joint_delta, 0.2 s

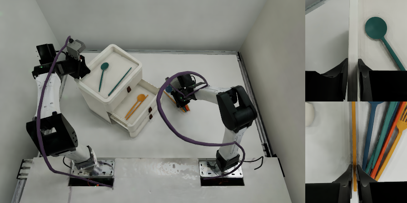R joints 26 108 62 -18 -7 -11, 346 -125 24, 33 28 -90, 62 -78 -1, 4. L joints 19 85 79 -39 43 34, 392 333 267, 71 -48 -51, -56 -83 2, 16. Camera -182 37 964, 50 -1 -87, 0 -100 2

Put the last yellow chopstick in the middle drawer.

R504435552425545588496 L500500500500500500484
